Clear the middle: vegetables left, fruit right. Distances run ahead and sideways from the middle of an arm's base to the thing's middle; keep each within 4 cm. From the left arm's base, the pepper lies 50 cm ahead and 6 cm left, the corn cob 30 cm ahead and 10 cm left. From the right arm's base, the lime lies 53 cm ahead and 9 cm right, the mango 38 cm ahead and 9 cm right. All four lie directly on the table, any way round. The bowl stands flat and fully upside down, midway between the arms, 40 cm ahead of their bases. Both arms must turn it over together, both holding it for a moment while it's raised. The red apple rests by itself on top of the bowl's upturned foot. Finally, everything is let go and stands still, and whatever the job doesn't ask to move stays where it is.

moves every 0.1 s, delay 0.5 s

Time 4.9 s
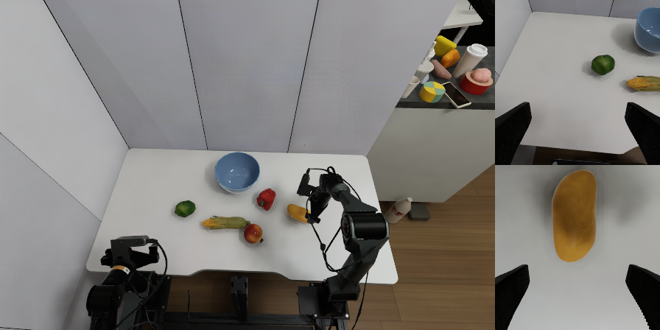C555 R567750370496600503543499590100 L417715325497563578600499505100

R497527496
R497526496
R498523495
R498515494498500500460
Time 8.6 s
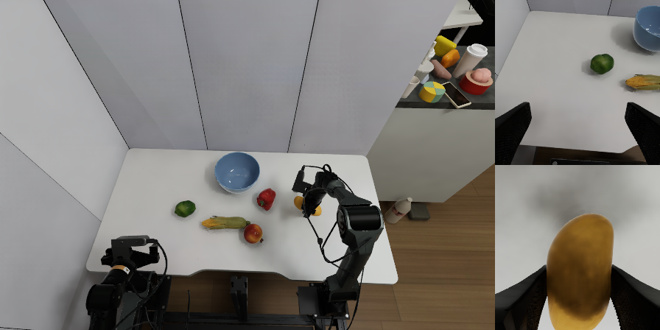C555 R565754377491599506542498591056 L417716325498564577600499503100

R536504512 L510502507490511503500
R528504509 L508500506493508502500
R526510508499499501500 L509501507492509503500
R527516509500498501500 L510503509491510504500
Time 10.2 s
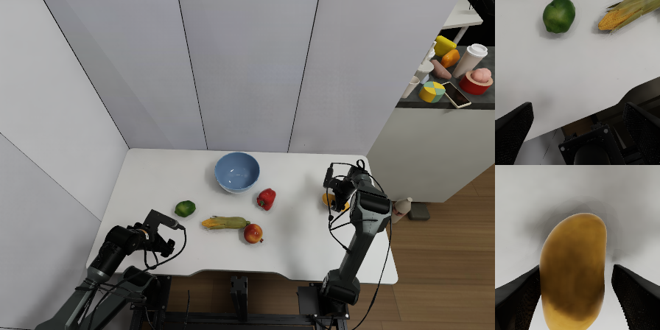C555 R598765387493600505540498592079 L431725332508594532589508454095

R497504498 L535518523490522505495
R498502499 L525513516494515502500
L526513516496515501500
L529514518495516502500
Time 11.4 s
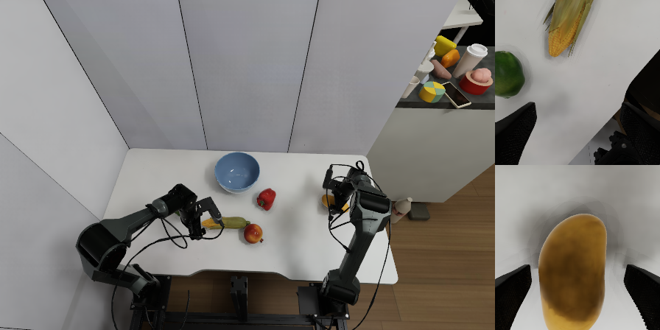C555 R597767387492600505541499591096 L455739348496600500546502411087

L522511513500510498500
L520510511500509498500
L521510511500508498500
L519509510500507499500
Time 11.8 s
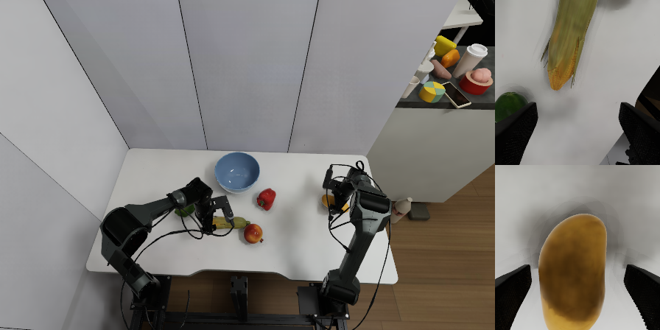C555 R597767387492600505541499591096 L466745355496600499529500404086

L516508508500506499500
L512506505500505499500
L509505504500504499500
L509505504500504499500
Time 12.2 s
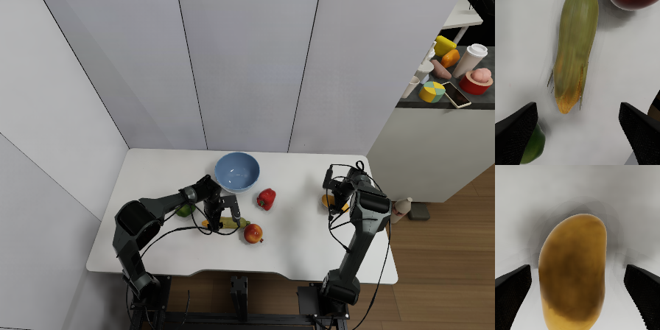C555 R597767387492600505541499591096 L472748360497600499518500402086

L510505504500504498500
L511505504500504498500
L511505504500504498500
L509504503
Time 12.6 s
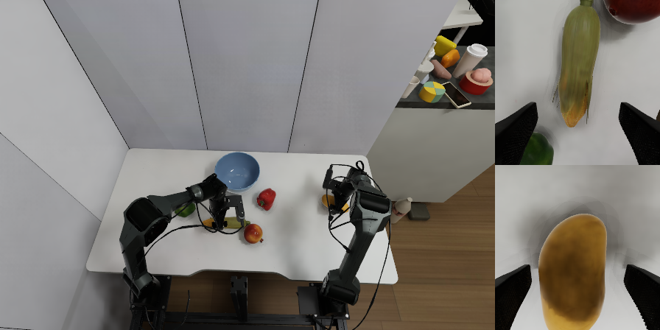C555 R597767387492600505541499591096 L476751362498600499512500401086

L506503501
L505502500
L504501500
L504501500
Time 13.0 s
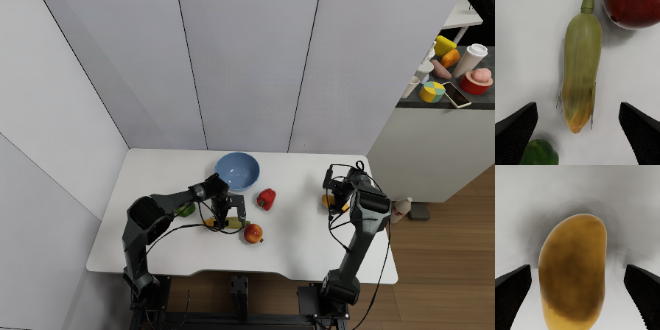C555 R597767387492600505541499591096 L478752363499600500508500400086

L504501499
L503501499
L502501500
hold
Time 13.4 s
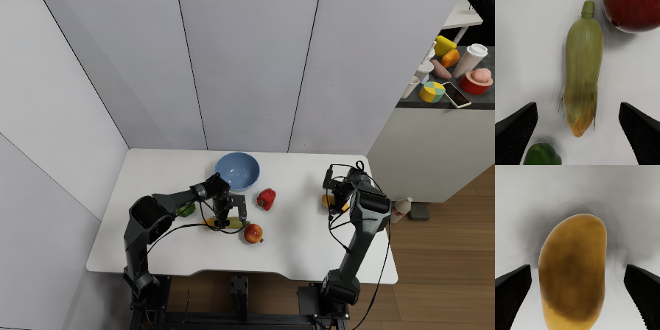C555 R597767387492600505541499591096 L479752364499600500507500400086

hold
hold
hold
R501489499 L501508500
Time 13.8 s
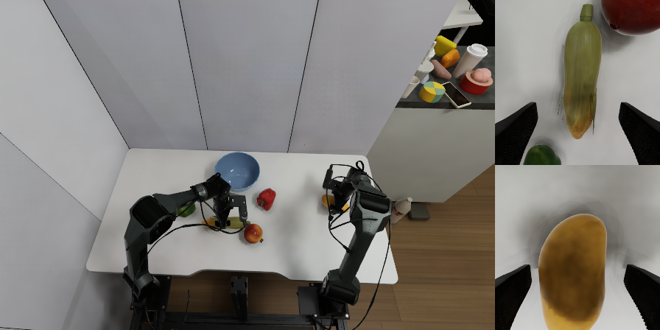C555 R597767387492600505541499591096 L480753364500600499506500400086

R502477499 L503517499
R503464499 L502527499500499501500
R503454499 L501534497
R503462501 L498526496
R504469501 L497521497
R505474500 L497518498
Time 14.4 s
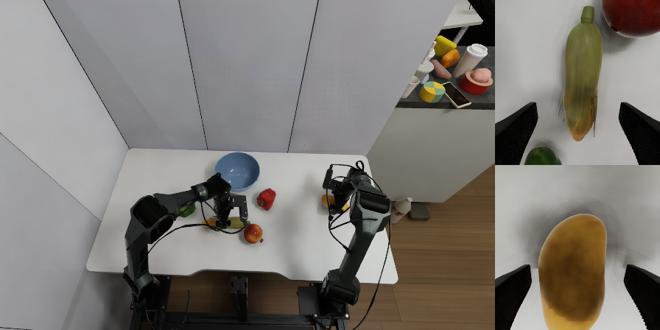C555 R597766386492600505541499591096 L481754364501600500506500400086

R505480500 L497518498
R505486501 L496518497
R505491502 L496512497500500501460
R505492502 L496507497500500501460
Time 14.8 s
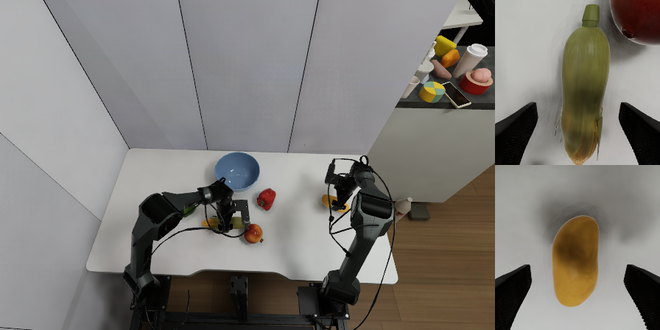C555 R597756386491599505541499591096 L482762364500600500506500400086

R505492502 L496504497500500501460
R505492502 L496503497500500501460
R504494502 L496502497499500501460
R503496501 L496502497499499501460
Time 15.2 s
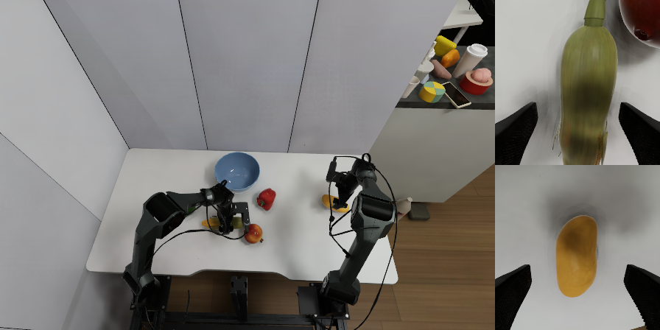C555 R597752386490599504541500591096 L482767364501600500506500400079

R501498500 L496502498499500501460
L496502498
L494493498
L492485498
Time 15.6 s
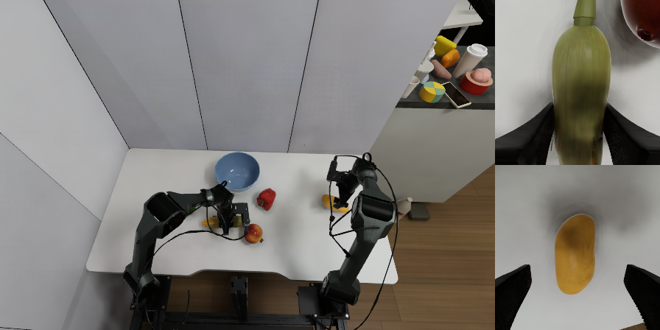C555 R597750386491599505541499591096 L482768364501600501506501400046

L494486499
L496481501
L497479503
L496478504
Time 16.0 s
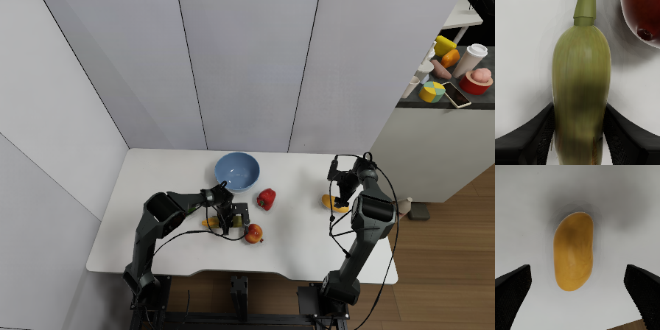C555 R598750386492600505541499591096 L482768364501600501507501400046

L497480504
L498482505
L499485505
L500485506
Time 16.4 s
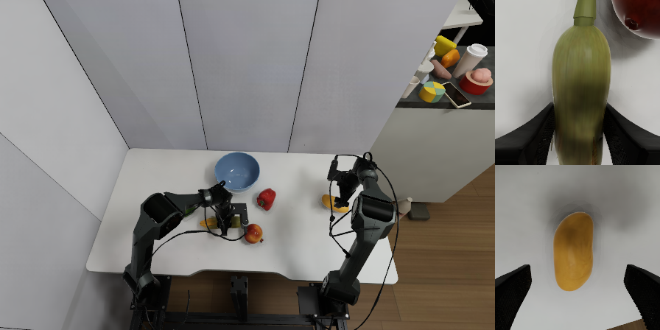C555 R598750386492600505541499591096 L480765362500600500507500400046

L500484506
L500483507
L500483507
L501486507
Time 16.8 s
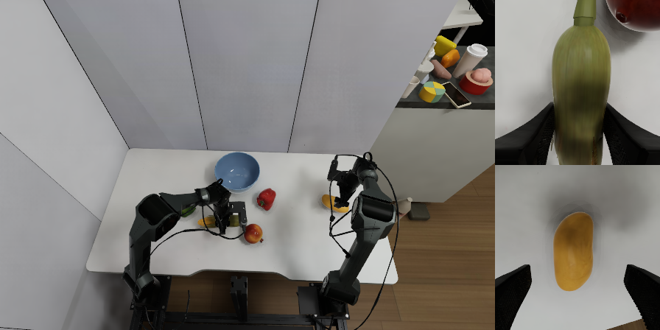C555 R598750386492600505541499591096 L479761362499600499507499400046

L502488507
L502489507
L502490507
L503490507
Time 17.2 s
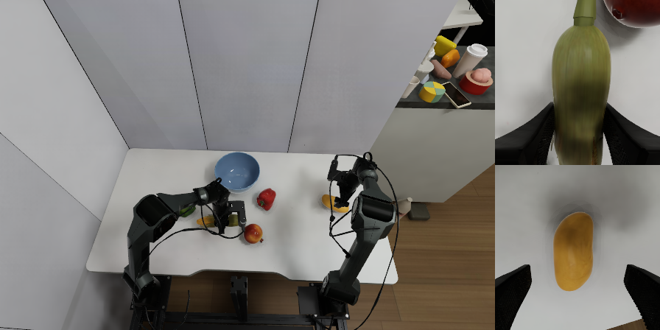C555 R598750386492600505541499591096 L478759362499600499507499400046

L503490507
L502492506
L501495504
L500498502
hold
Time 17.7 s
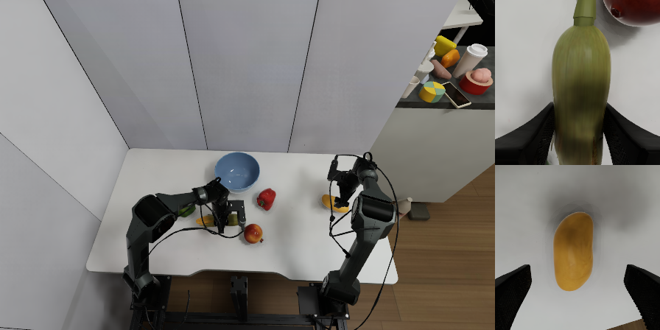C555 R598750386492600505541499591096 L478758362499600499507499400046

hold
hold
L490493500501497499506
L480486501502494499500
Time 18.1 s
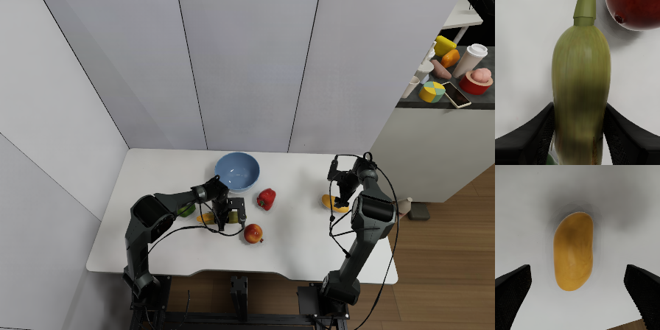C555 R598750386492600505541499591096 L479756364500600500506500400046

L469481501503491498500
L463481501503489498500
L459482500503488498500
L471489500502491498500
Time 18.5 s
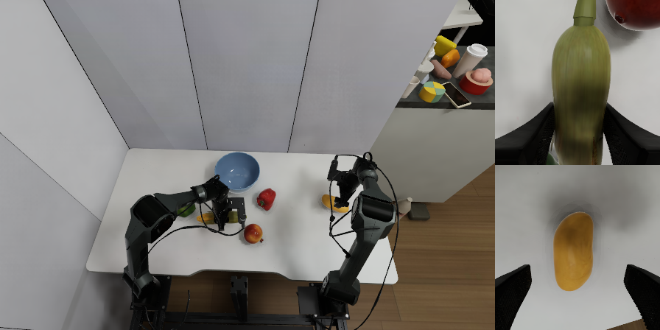C555 R598750386492600505541499591096 L479756364501600500507500400046

L471491500503490499500
L467492500503489499500
L461490500503486498500
L471493501502489498500
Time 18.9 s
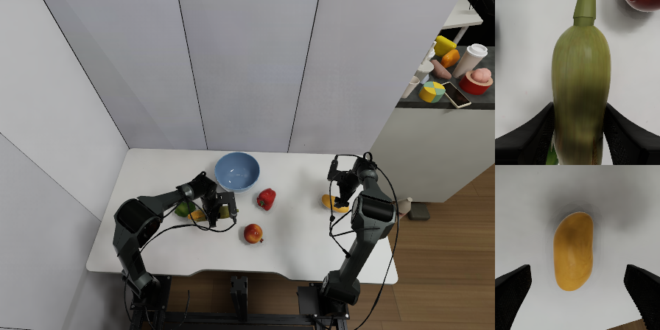C555 R598750386492600505541499591096 L469749366503600505516504401047

L470496502502489499500
L467497502502487499500
L462498502502485499500
L460499503502484499500
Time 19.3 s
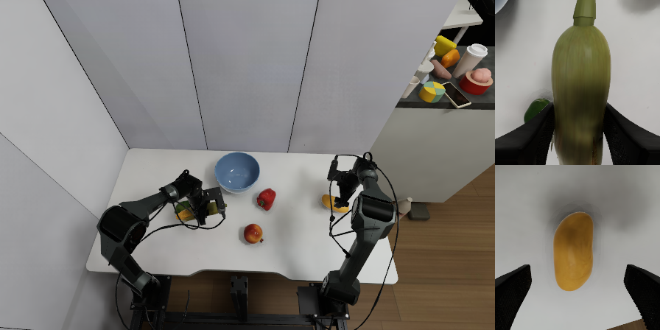C555 R598750386492600505541499591096 L458744366504600508528506404047

L459501503502483499500
L462503503501484499500
L462505503501484499500
L461507503500483499500
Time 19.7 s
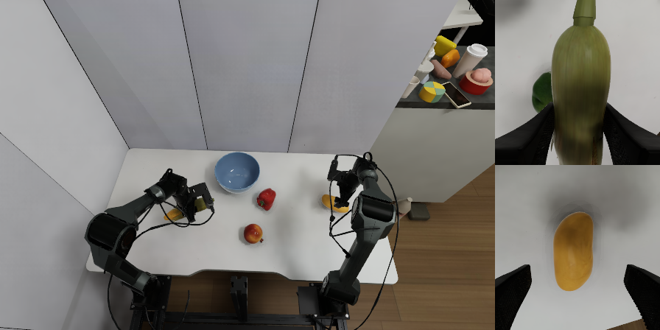C555 R598750386492600505541499591096 L445741368504599511543508410047

L464507503500484499500
L464510503499484499500
L463515503498484499500
L465517503497484499500
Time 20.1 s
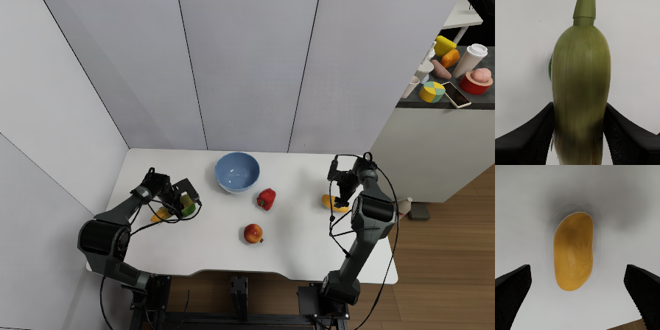C555 R598750386492600505541499591096 L433740369502599512557509418047

L465521504496485499500
L466524505495485498500
L465526506495485498500
L477519506497490498500
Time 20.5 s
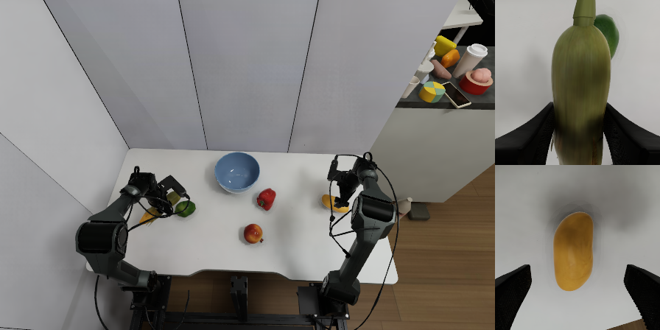C555 R598750386492600505541499591096 L420742370499599512571509430047

L481523506498492498500
L482528505498493498500
L482530505498492499500
L486525504498494499500
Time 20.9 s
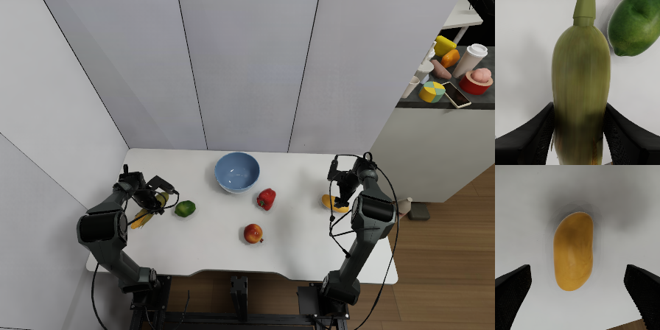C555 R598750386492600505541499591096 L406749371498600504583504444047

L492522504500496499500
L496520504
L499519504
L501518502
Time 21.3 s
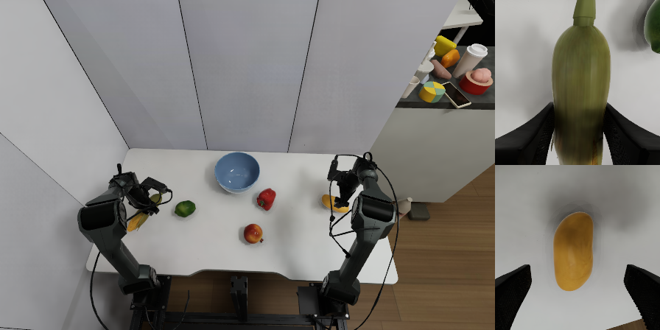C555 R598750386492600505541499591096 L401755372499600501587501451047

L502517499
L502516498
L502516498
L502515498
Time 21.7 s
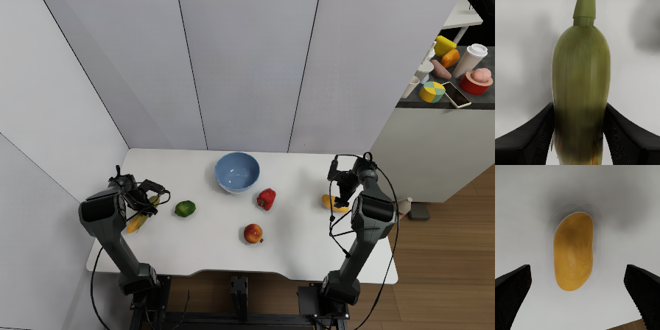C555 R598750386492600505541499591096 L397762373499600500589501454047

L502514497
L503511497499499499538
L503508497499499500538
L502507497499499500525
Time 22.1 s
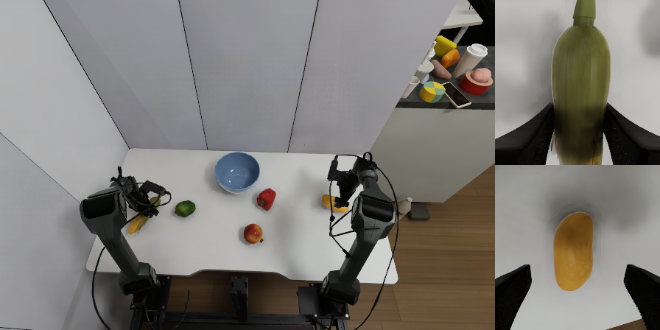C555 R598750386492600505541499591096 L397765374499600501589501454047

L503507497499499499507
L503507497
L502507498
L502505498
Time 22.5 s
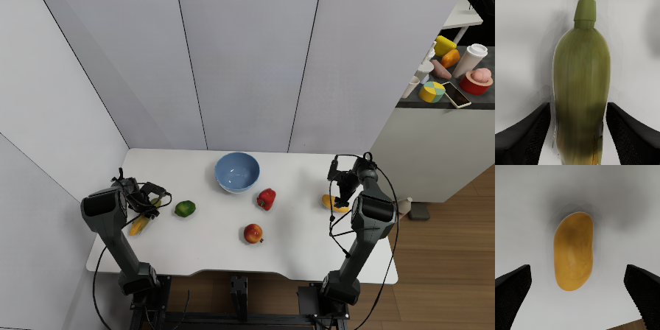C555 R598750386492600505541499591096 L397767374499600500589501454078

L502503499
L502501499
hold
hold
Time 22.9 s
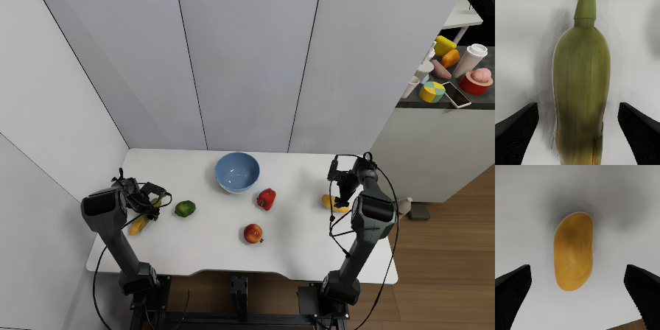C555 R598750386492600505541499591096 L397767373500600500589500454084

hold
hold
R489496499501499501500 L500489500
R477491498502497501500 L500479500
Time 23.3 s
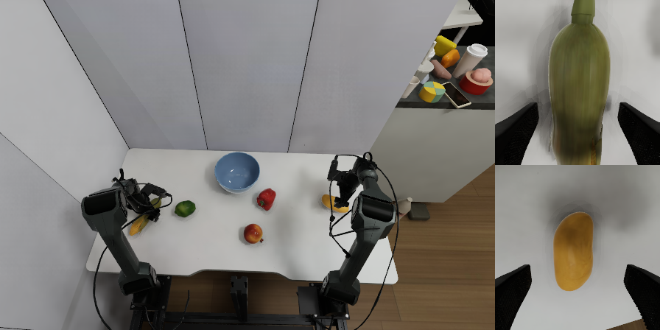C555 R598750386492600505541499591096 L398768373500600500589500455084

R466487497503495502500 L500467499
R459485496504494502500 L501459498501499501500
R457485496504494503500 L501456498
R469490498503497502500 L500468499
R468491499504497503500 L503471492501496501500
R464490499504496503500 L507470485503492501500
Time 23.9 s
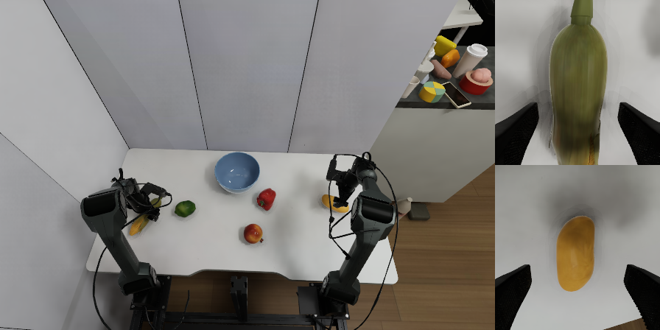C555 R593747386492599506538497592096 L398764373500600500589500455084

R457488498505494503500 L510467479503490502500
R467491499504496503500 L509476482502493501500
R466492498504496503500 L510478482503493501508
R463492498504495504500 L510477480504492501508
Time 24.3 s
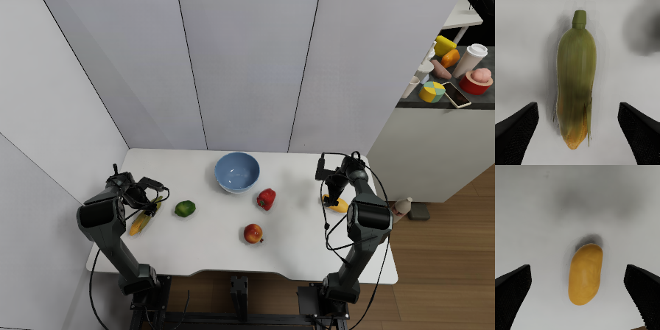C555 R583743385490599509533495594096 L398754372500600502590501457084

R456491497504494504500 L512473477506490502500
R466493498503495504500 L509479482504492501500
R465494498503495504500 L508480482505493501500
R462495498503494504500 L509479481506493501500
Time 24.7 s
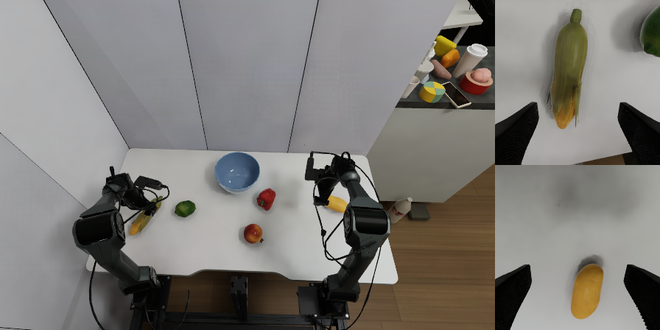C555 R572739384488598512527492596096 L401746368499600506594503466086

R455495497503494504500 L511477479508492502500
R465496498502496504500 L508483484506494501500
R465497498502496504500 L506483485507494501506
R461496499502495505500 L507482485508494501506
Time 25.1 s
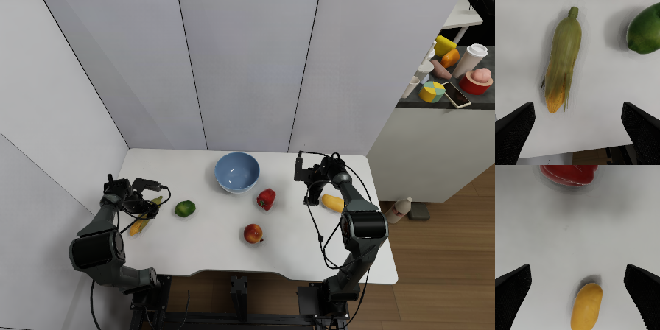C555 R560736384484598515520489597096 L404738362497599514597506477092

R455496499503494505500 L508479483510493501500
R464496501502495505500 L506485486507495501500
R464498502502496505500 L505486486507496501500
R460500502502495505500 L506485486509496501500
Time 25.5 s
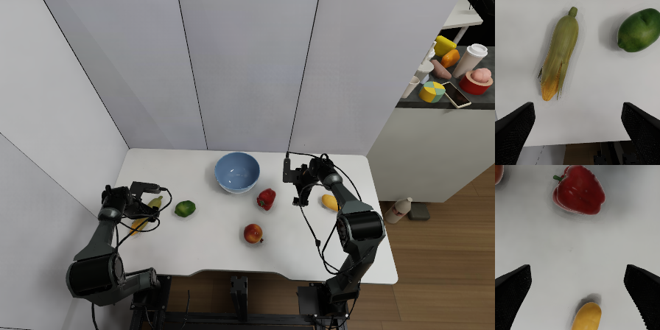C555 R548735382480597515513488598096 L407732356495598521599508486094

R453500501502494505500 L507482485511495500500
R463500501501496504500 L504486488508496500500
R463500501501496504500 L504487488508497500500
R460499501501496505500 L505486488509497500500
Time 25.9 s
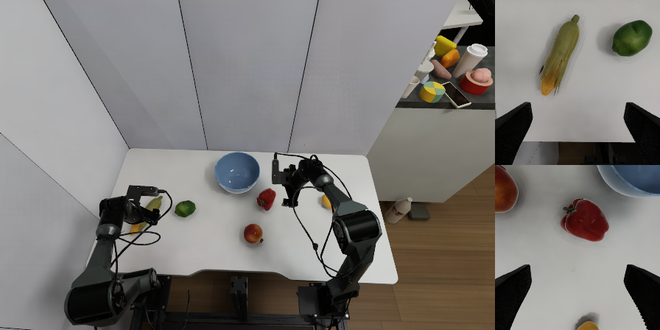C555 R538733381476596515507486599096 L409727352494595530599509493097

R453499500501495506500 L507484486511496499500
R463500501501497505500 L505488489508497500500
R462500501501497505500 L504488490508497500500
R459500501501497505500 L503488489509498500500
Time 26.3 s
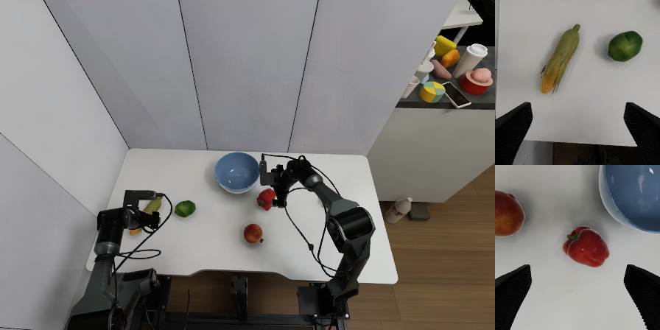C555 R526733381472595514501485599096 L411722349492591541600509499097

R452499500502496506500 L503486488511497499500
R463500500501498505500 L502490491508498500500
R463501500501498505500 L503491493506498499500
R459502500501498506500 L503492493506499499500
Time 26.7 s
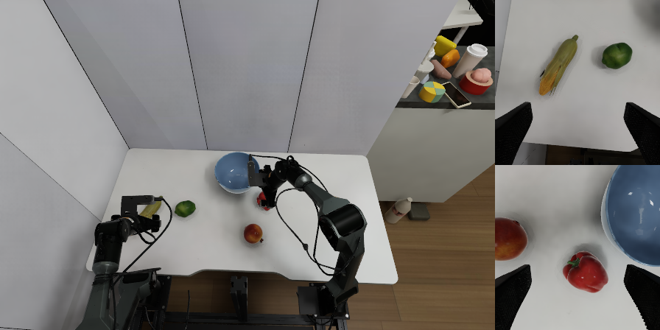C555 R514733380468594513496485599096 L414717345493586551600506503097

R452502499501497506500 L501491492507499500500
R462502499501498505500 L500494494505499500500
R462503499500499505500 L500495495503499500500
R459504500500499506500 L499496496
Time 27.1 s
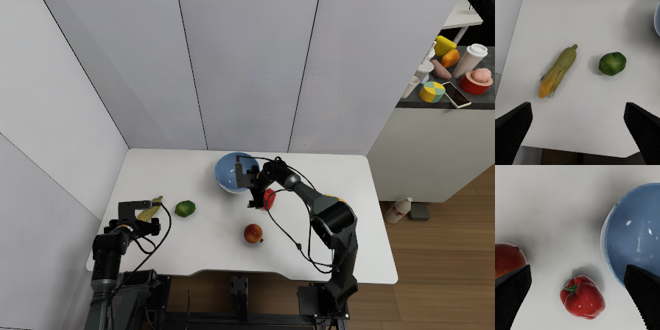C555 R503733380464592512492483598096 L415713342493580560600504506097

R453505499500498507500 L499496496502499501500
R463504499500499506500 L499497497
R463505498500499506500 L498497498
R460507499500499506500 L498498498
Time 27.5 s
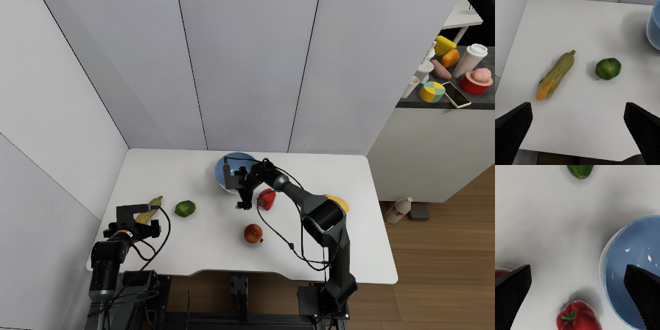C555 R490735379460591512488482598096 L416711341494576565600501508097

R453508499500499507500 L498498498
R463507499500499505500 L498499498
R463508498500500506500 L498499499
R461509499500500506500
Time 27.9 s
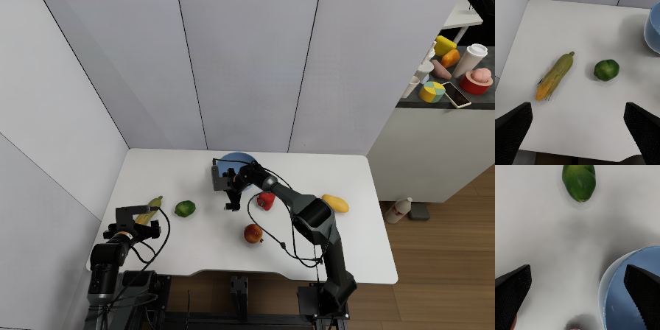C555 R479736379456589510487482597096 L416711340494575566600501508097

R456510499500500507500
R465508498500500506500
R469507498500500506500
R472506499500501506500
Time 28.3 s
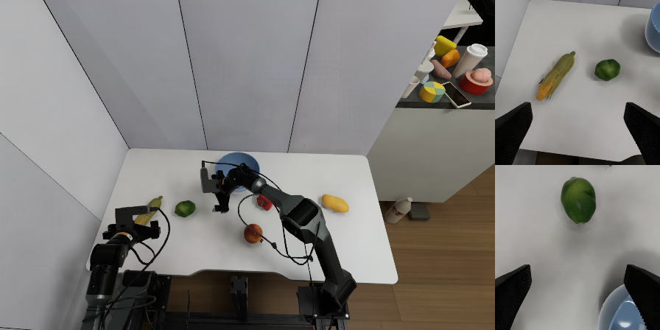C555 R467740378452587509485482597096 L416711340493575566600502508097

R472505500500501506500
R475504499500501505500
R479503499500500504500
R484501500500501504500
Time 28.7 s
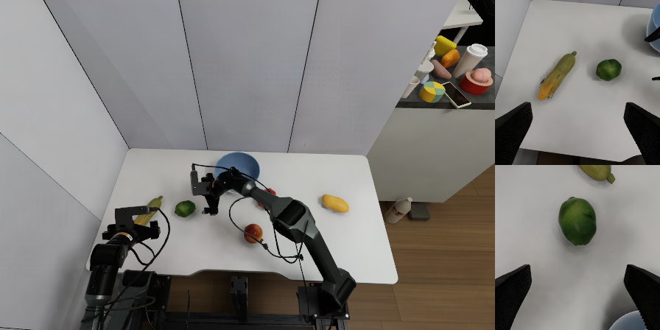C555 R457743378448585508485481597096 L416711340493575566600502508097

R486501500500501504500
R487501499500501503500
R485501500500501504500
R485501499500500504500
